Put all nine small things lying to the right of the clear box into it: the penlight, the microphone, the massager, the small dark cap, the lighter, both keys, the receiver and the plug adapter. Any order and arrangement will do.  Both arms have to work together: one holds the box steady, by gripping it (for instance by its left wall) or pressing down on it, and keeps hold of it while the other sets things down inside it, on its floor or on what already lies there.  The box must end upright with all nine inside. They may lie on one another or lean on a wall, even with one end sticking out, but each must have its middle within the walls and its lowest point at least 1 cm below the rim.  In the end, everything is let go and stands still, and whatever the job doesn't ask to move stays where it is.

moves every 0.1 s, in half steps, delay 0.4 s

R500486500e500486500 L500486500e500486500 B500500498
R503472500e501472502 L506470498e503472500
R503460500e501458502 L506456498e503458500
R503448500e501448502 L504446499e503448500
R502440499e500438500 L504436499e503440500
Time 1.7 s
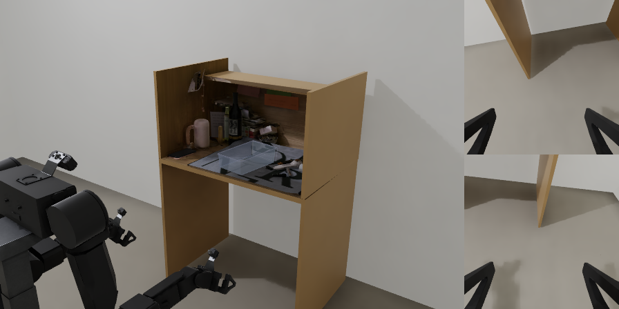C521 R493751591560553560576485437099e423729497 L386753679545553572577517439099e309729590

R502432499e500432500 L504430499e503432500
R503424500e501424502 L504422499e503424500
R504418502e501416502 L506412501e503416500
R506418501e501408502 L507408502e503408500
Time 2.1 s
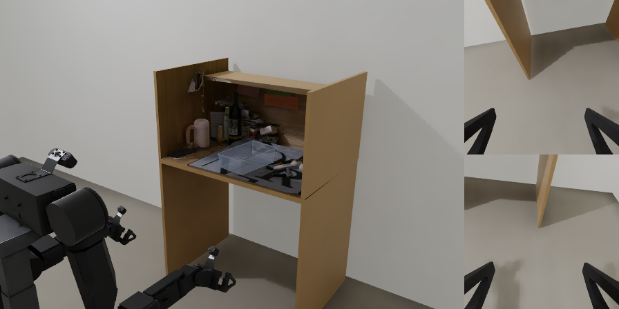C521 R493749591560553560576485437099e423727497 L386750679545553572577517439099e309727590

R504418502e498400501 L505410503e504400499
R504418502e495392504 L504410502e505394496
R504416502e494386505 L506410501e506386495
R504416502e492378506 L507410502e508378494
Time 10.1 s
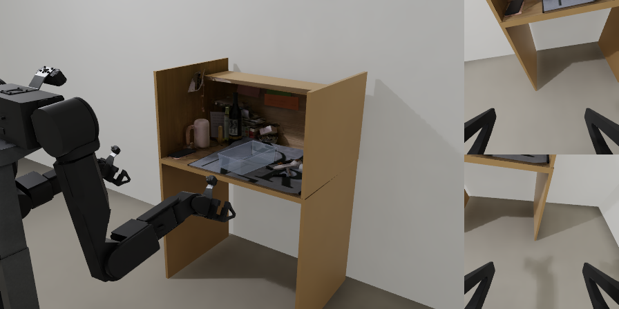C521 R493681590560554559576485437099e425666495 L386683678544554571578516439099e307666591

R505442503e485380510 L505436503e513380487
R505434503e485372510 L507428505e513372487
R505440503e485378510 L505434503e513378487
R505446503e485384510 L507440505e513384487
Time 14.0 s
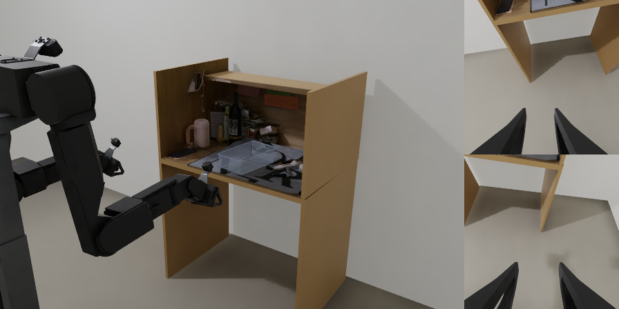C521 R484671588549566557582488444045e421647493 L391671655543562565576513437031e310650575

R446502474486484514500 L527494368486504501500e490492449
R446502474486484514500 L526494369488508504500
R450500476487486513500 L524496370486506501500
R453502476487486513500 L528496365483504498500e499488444
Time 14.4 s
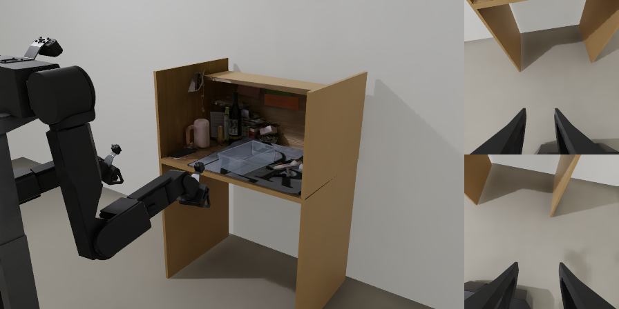C521 R475671585537576554588491453045e421647490 L395671634543568559576509435031e311650561

R472500484492492506500e503494485 L515496416489504499500e488496494
R492500491e506494488 L506496469498508501500e483502527
R484502487495494504500 L493500469498502504500
R486504486494494505500e506494488 L502496470e489500519
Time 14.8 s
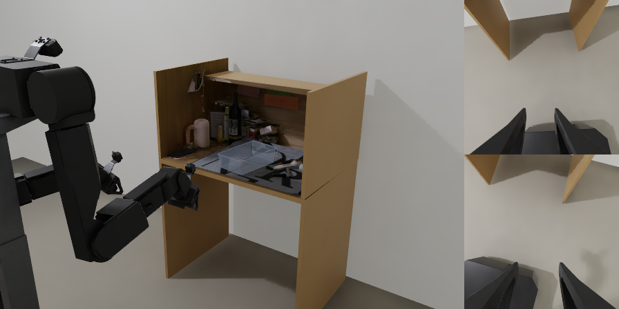C521 R463672581522585548593497463045e421647487 L401671606542576551575503434031e311649550

R480502485494494505500 L514494440494504499500e498498501
R484502487495496504500e504494486 L508498455497506500500e494500512
R484502490497496503500 L502502465497504503500
R484504487495494504500 L497508467497504505500
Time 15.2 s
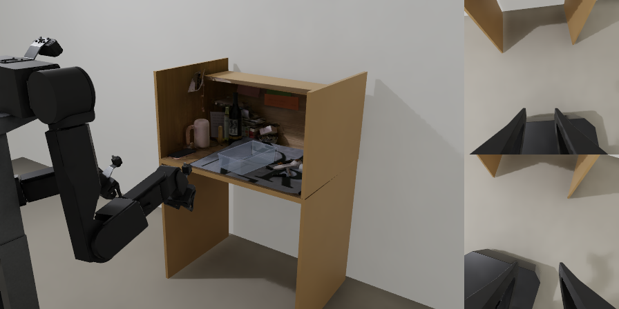C521 R461672580520586547594498465045e421646486 L401671600541577548574503432031e310649550

R488504489497496503500 L497506477e495500509
R494502489 L495508481e492500512
R497504490 L497508490
R497504490 L493510498
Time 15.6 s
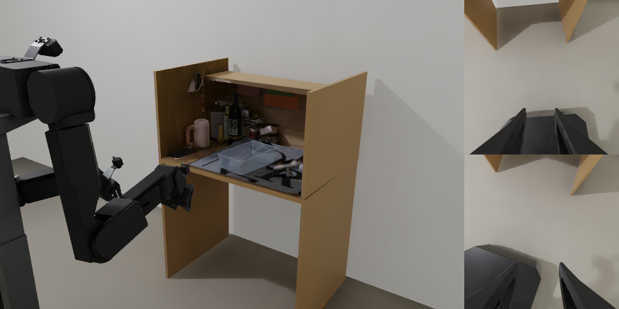C521 R459672579517588545594499467045e421646486 L404670592543578546573500432031e311649550

R497504490 L493510498
R497504490 L493510498
R497502493 L494506499
hold
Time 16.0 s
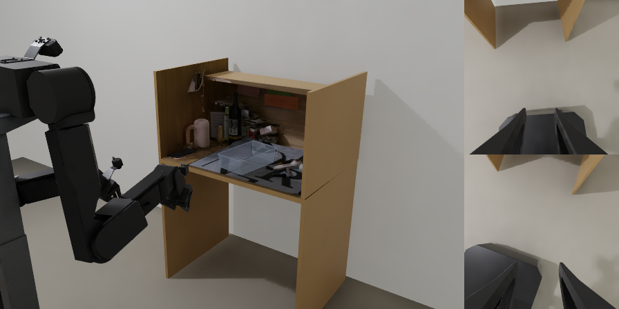C521 R458672579516588545594499467045e421646485 L404669590543578545573499432031e311649551

hold
hold
B505501499
B510502499
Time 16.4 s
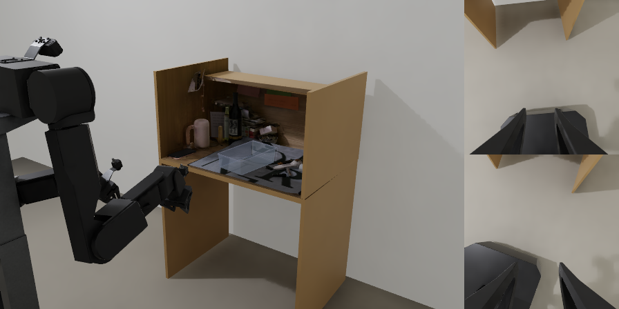C521 R458673578516588544595499468045e421646484 L403671590542579545572501431031e310649551

B515503499
B518504499
B519505500
B520505500
B520506500
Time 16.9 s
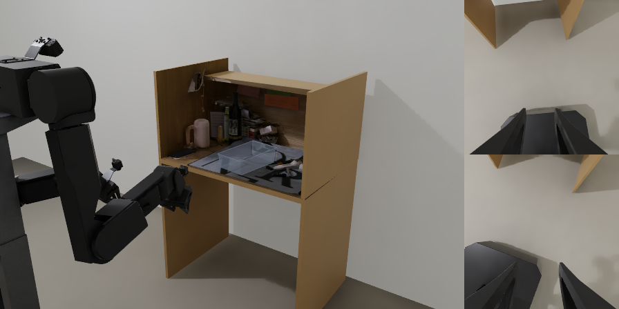C521 R459673578516588544595499468045e422646485 L404671590542579545572501431031e311649553

B520506500
B520506499
B520505499
B519505500
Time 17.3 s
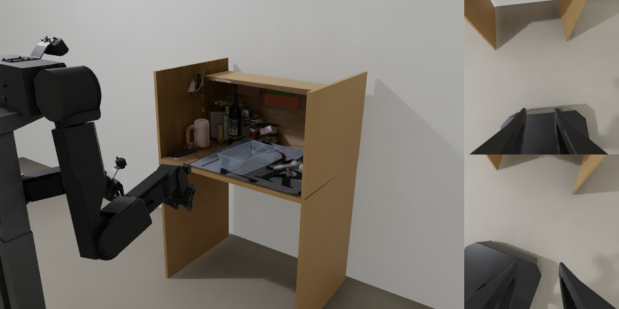C521 R460673582516588544595499468045e424646489 L406671594542579545572501431031e313649556

B519505500
R501496502 B519505499
B519505499
B520505500
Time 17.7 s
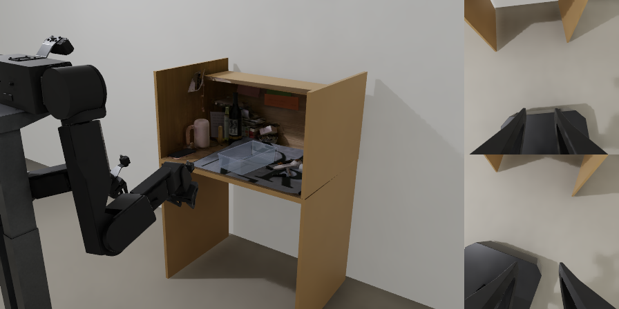C521 R463673587516588544595499468045e426646493 L408671599542579545572501431031e315649561

B520505499
B520506499
B520506499
B520506499
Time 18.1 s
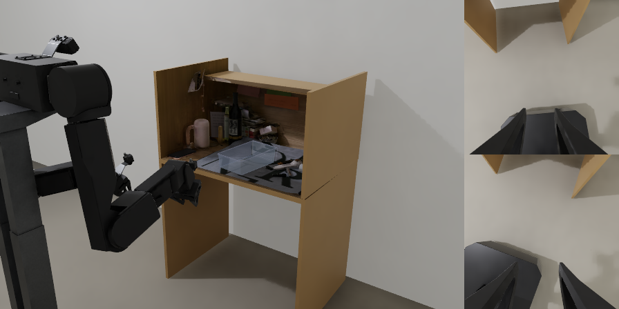C521 R465673591516588544595499468045e428646498 L410671603542579545572501431031e317649565

B520505500
B520505500
B520505500
B519505499
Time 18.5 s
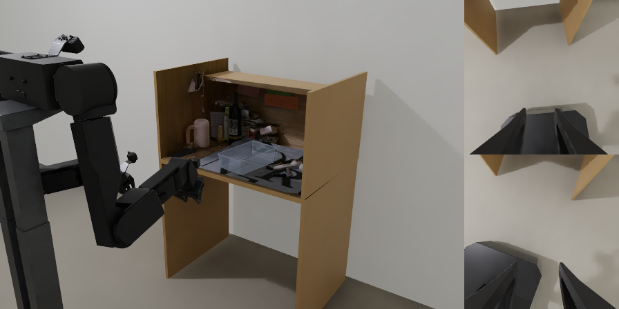C521 R467673595516588544595499468045e430646502 L413671608542579544572501430031e319649570

B519505499
B519506499
B519506499
B520506500
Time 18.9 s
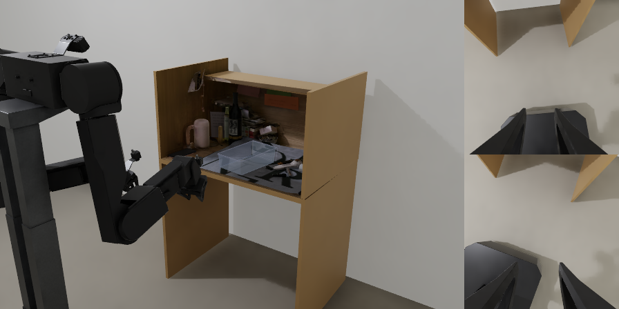C521 R470673601516588544595499468045e433646507 L415671613542579544572501430031e322649575

B520505500
B520505499
B520505499
B520505500
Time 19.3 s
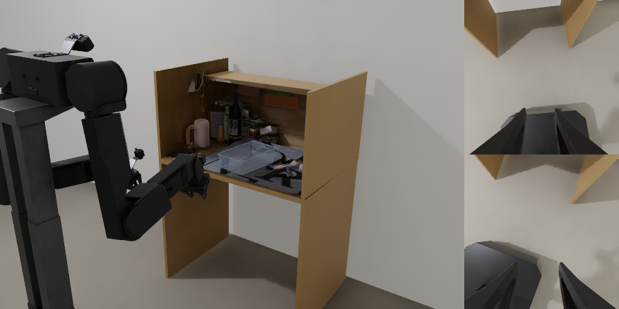C521 R472673605516588544595499468045e435646512 L417671617542579544572501430031e324649580

B520505500
B519505499
B519506499
B519506499
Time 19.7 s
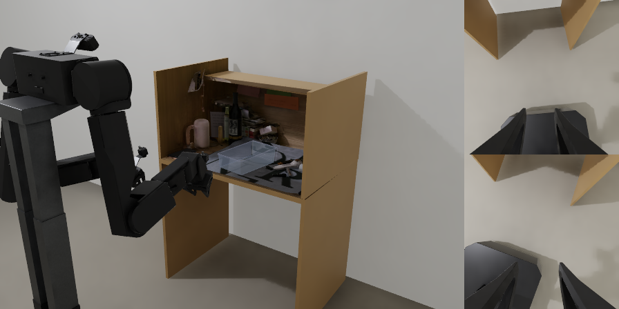C521 R474673609516588544595499467045e437646515 L419671621542579544572501430031e326649584

B520506499
B520505500
B520505500
B520505500
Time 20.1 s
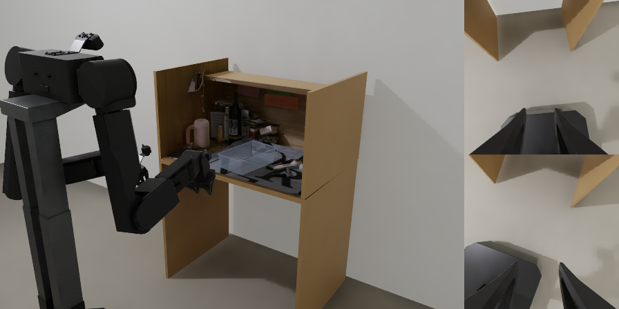C521 R476673613516588544595499467045e439646520 L422671625542579544572501430031e328649588

B520505499
B520505499
B520505500
B519506500
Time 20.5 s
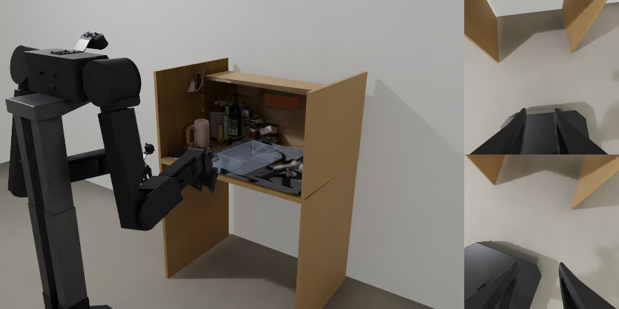C521 R478673618516588544594499467045e441646524 L424671630542579544572501430031e330649593

B519506499
B519506499
B520505499
B520505500
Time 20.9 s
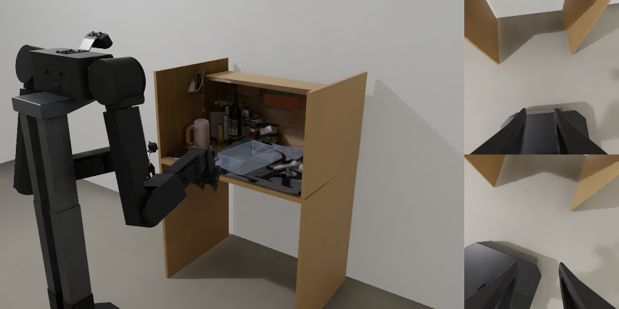C521 R480673622516588544594499467045e443646529 L426671634543579544572501430031e332649597

B520505500
B520505499
B520505499
B519505499
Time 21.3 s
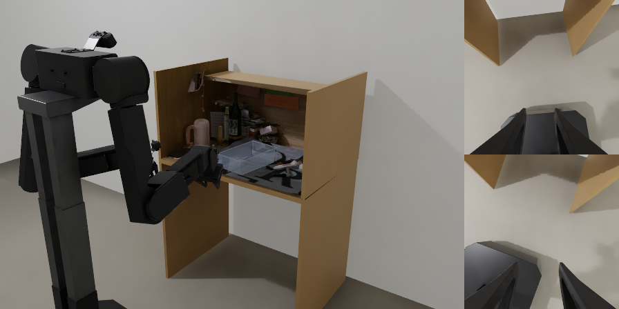C521 R483673626516588544594499467045e445646533 L428671639543579544571501430031e334649602

B519506500
B519506500
B520506499
B520505499
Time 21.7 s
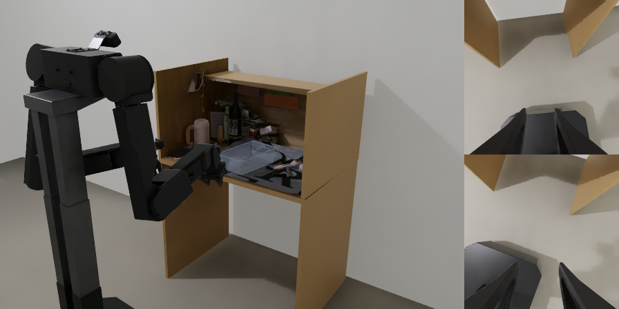C521 R485673631516588544594499467045e447646538 L431671643543579544571501430031e337649606

B520505499
B520505500
B520505500
B519505499
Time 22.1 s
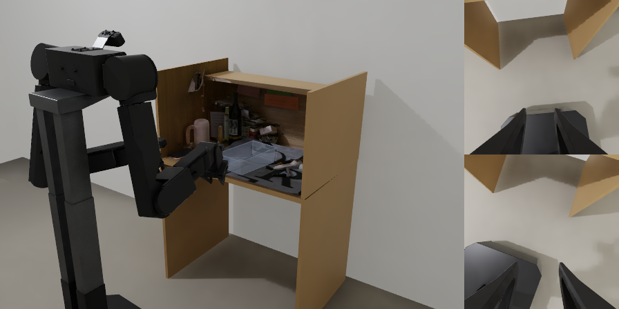C521 R487673636516588544594499467045e450646543 L433671648543579544571501430031e339649611

B519506499
B519506500
B520506500
B520505499
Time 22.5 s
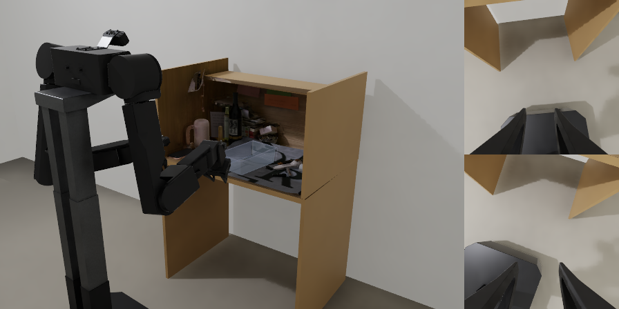C521 R490673640516588544594499467045e452646547 L435671653543579544571501430031e341649616

B520505499
B520505500
B520505500
B520505499
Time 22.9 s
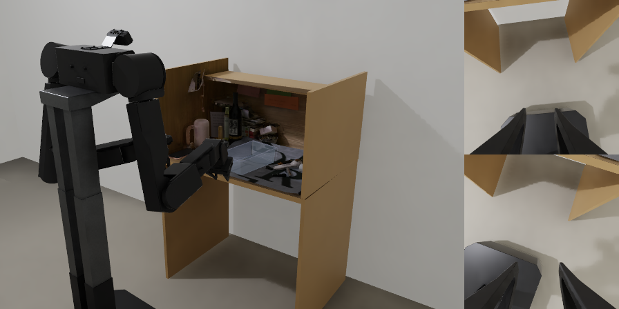C521 R492673645516588544594499467045e454646551 L437671657543579544571501430031e344649620

B520505499
B519506499
B519506500
B519506500
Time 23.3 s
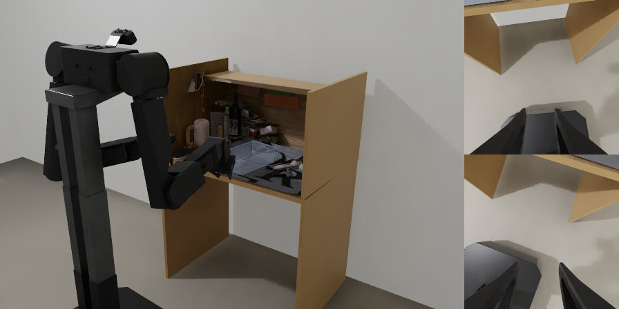C521 R494673648516588544594499467045e456646555 L440671661543579544571501430031e346649624

B520505500
B520505499
B520505499
B520505499
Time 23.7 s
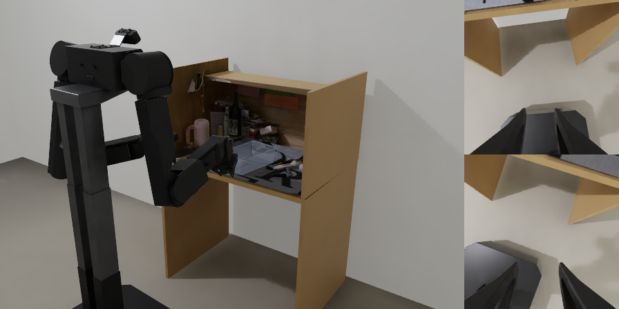C521 R496673653516588544594499467045e458646560 L442671666543579544571501430031e348649629

B520505499
B519505500
B519506500
B519506499
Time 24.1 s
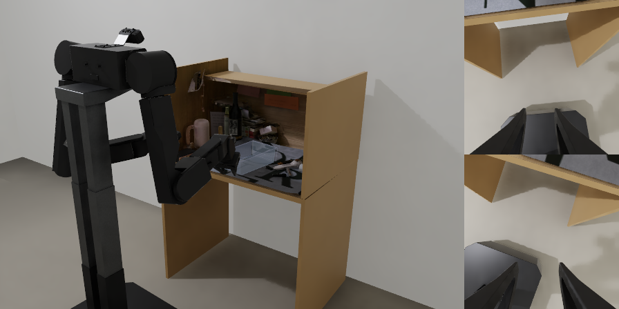C521 R499673658516588544594499467045e461646565 L444671671543579544571501430031e350649634

B520506499
B520505500
B520505500
B520505500
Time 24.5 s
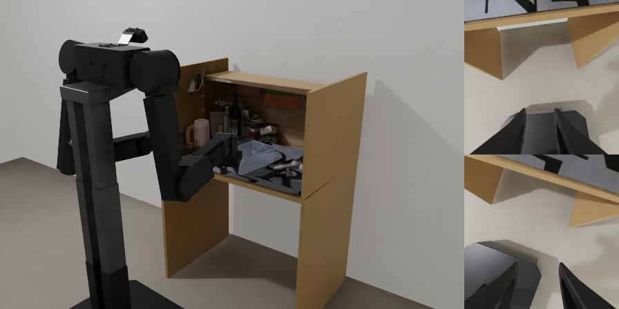C521 R501673661516588544594499466045e463646569 L446671674543579544571501430031e352649638

B520505499
B519505499
B519505499
B519506500
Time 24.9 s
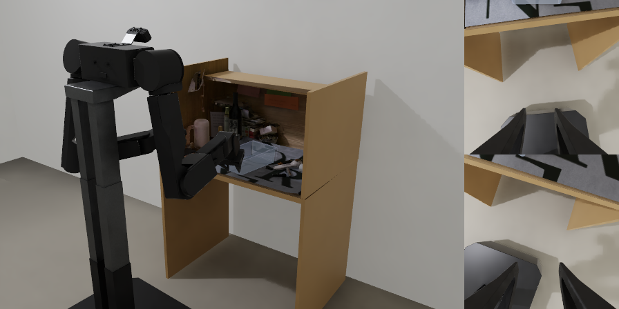C521 R503673666516588544594499466045e465646574 L449671679543579544571501429031e355649643

B519506500
B520506499
B520505499
B520505500
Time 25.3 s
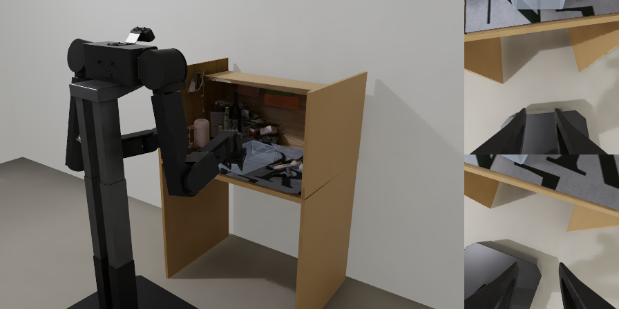C521 R505673671516588544594499466045e467646578 L451671684543579544571501429031e357649648

B520505500
B520505499
B520506499
B520506500
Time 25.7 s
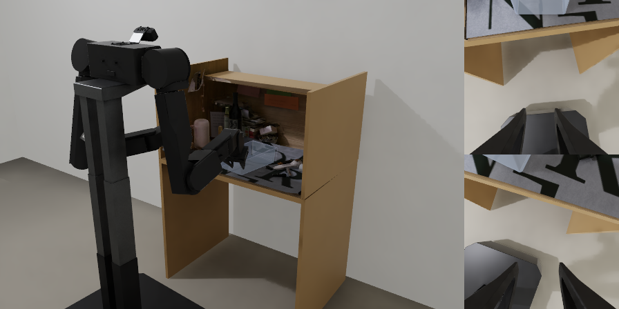C521 R508673675516588544594499466045e469646582 L453671688543579544571501429031e359649652

B519506500
B519505499
B519505499
B520505499
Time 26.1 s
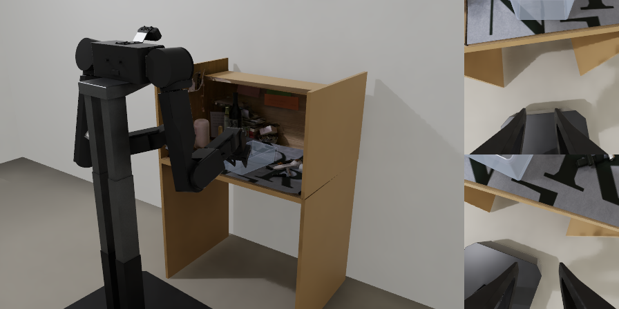C521 R510673679516588544594499466045e471646586 L456671692543579544571501429031e361649656

B520505500
B520505500
B520505499
B520505499
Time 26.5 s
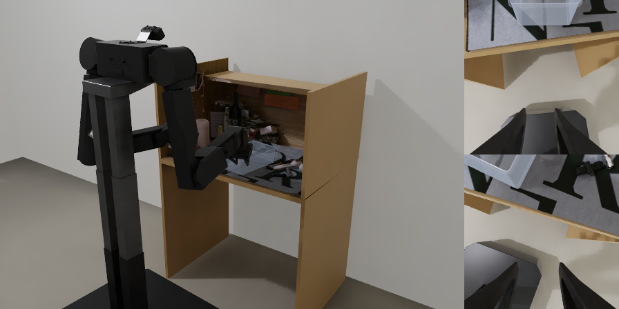C521 R512673684516588544594499466045e474646591 L458671697543579544571501429031e364649661

B519506500
B519506500
B519506499
B520505499
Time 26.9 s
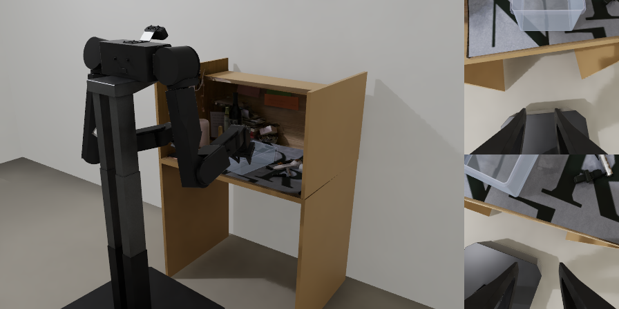C521 R515673688517588544594499466045e476646596 L461671701543579544571501429031e366649666

B520505499
B520505500
B520505500
B520505499
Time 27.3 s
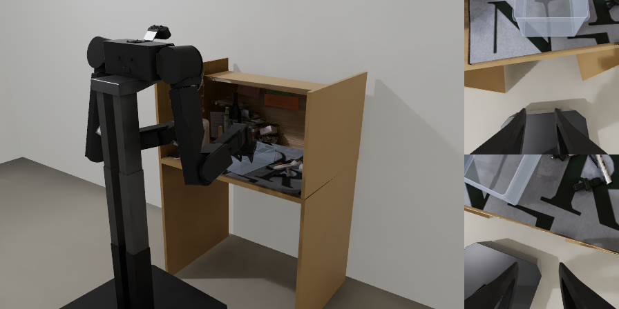C521 R517673693517588544594499466045e478646600 L463671706543579544570501429031e368649670

B519506499
B519506500
B519506500
B520505499
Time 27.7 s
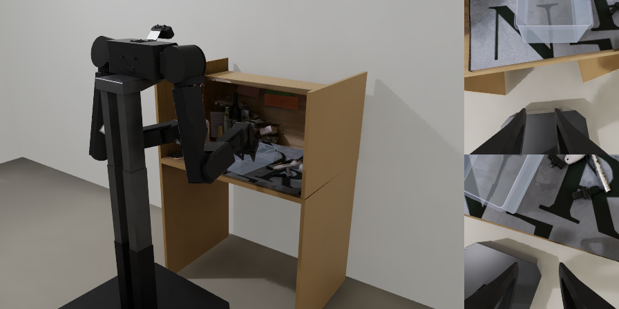C521 R519673697517588544594499466045e480646604 L465671710543579544570501429031e371649675

B520505499
B520505500
B520505500
B520505499
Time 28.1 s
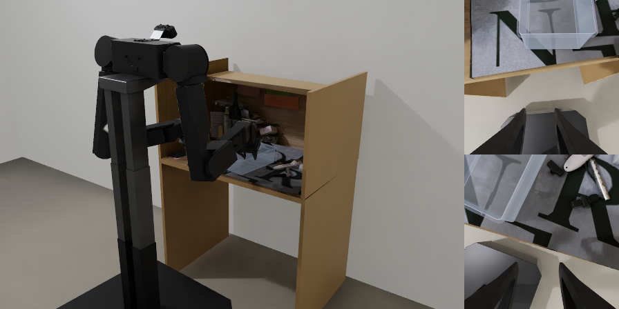C521 R521673701517588544594499466045e483646609 L467671715543579544570501429031e373649679

B519505499
B519506500
B519506500
B519506499
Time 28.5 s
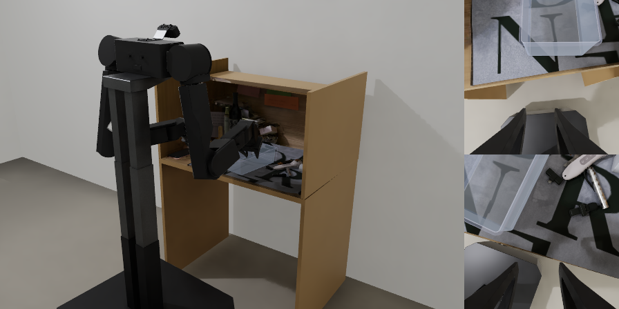C521 R524673706517588544594499466045e485646613 L470671719543579544570501429031e375649684

B520505499
B520505499
B520505500
B520505500
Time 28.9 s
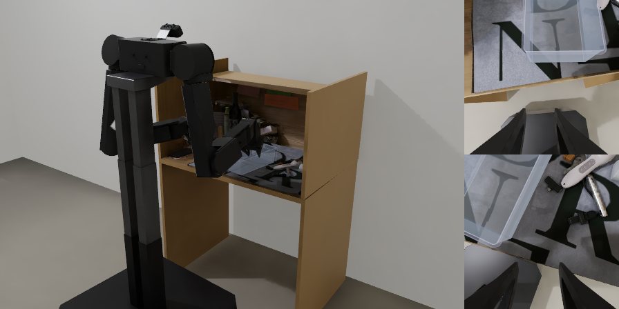C521 R526673710517588544594499466045e487646618 L472671724543579543570501429031e378649688

B520505499
B520505499
B520506500
B519506500
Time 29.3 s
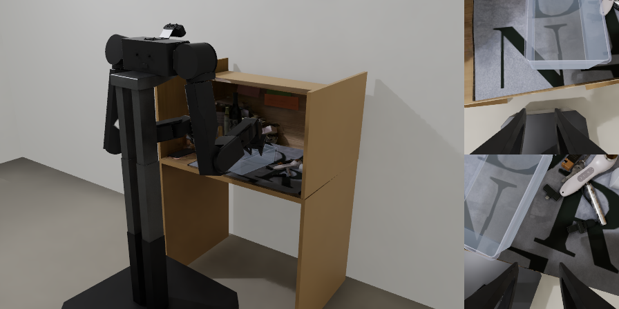C521 R528673714517588544594499465045e489646622 L474671728543579543570501429031e380649693

B519506499
B519505499
B519505499
B520505499
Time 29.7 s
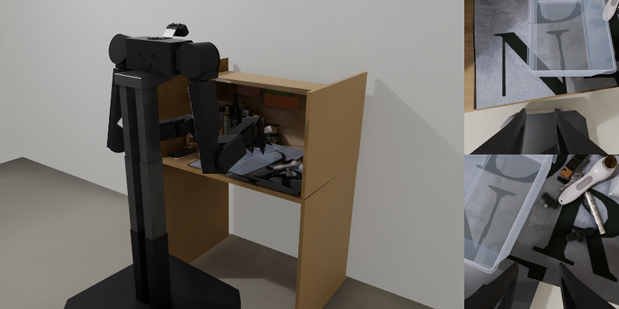C521 R531673719517588544594499465045e492646626 L477671732543579543570501429031e382649697

B520505500
B520505500
B520506499
B520506499
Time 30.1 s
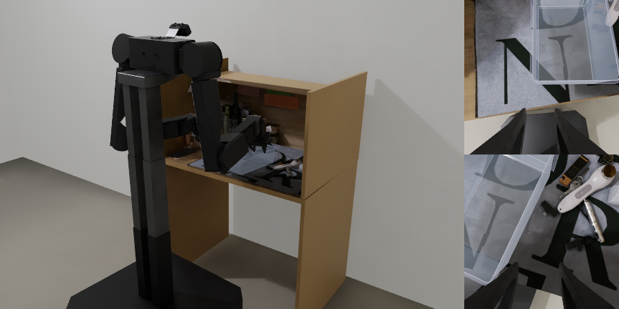C521 R533673723517588544594499465045e494646631 L479671737543579543570501429031e385649702

B520506500
B520505500
B519505500
B519505499
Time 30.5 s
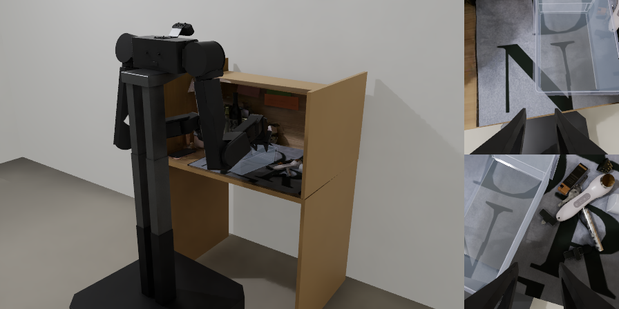C521 R535673727517588544594499465045e496646635 L481671741543579543570501429031e387649705

B519505499
B515504500
B510503500
B505502500
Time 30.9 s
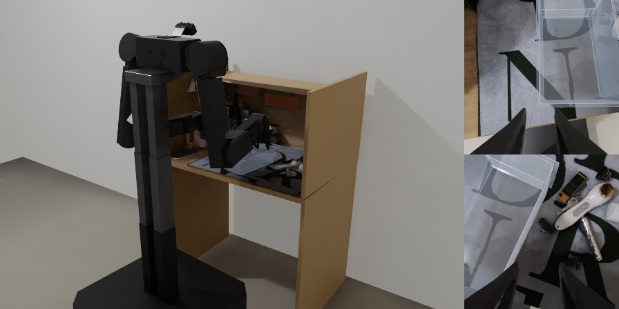C521 R538673732517588544594499465045e498646639 L484671746543579543570501429031e389649710

hold
hold
hold
R511502491500520503500 L512512508
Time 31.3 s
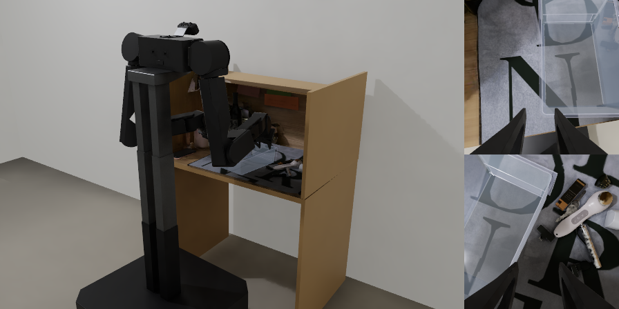C521 R539673735517588544594499465045e500646642 L485671748544579543570501429031e391649713

R520504480498542504500 L524526516
R516504481498550504500 L532540522500498500500
R501506486501548507500 L532544525e531506545
R507508484501550507500 L523542515e525506545
R513506481500550506500 L519530510
